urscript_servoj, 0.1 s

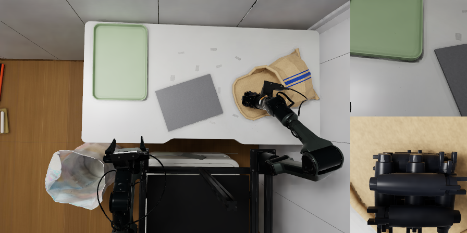R joints 16 97 -43 -13 33 38, 285 -250 72, 20 -4 -98, -19 -98 0, 100. L joints -2 1 -29 3 70 -13, 98 313 261, 80 1 -60, 11 -99 13, 100. Camera 160 190 1116, 4 -6 -100, 2 -100 6
servoj([0.2809, 1.6905, -0.7517, -0.2285, 0.5830, 0.6703]) # right
rq_move(0) # right
servoj([-0.0412, 0.0087, -0.5079, 0.0580, 1.2199, -0.2225]) # left
rq_move(0) # left

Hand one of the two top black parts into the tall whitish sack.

servoj([0.2767, 1.6914, -0.7389, -0.2287, 0.5838, 0.6779]) # right
